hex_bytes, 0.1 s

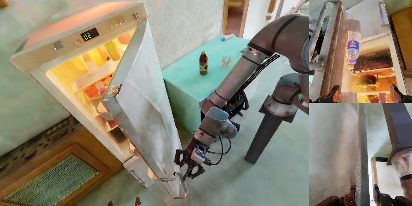R -54 635 196, -65 51 -57, 66 0 -76, 34. L -229 505 95, -6 51 86, -100 0 -7, 87. Camera 808, -18 68 71, 97 25 0

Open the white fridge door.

81882A7D37E88047F49FC80080080080080080000C
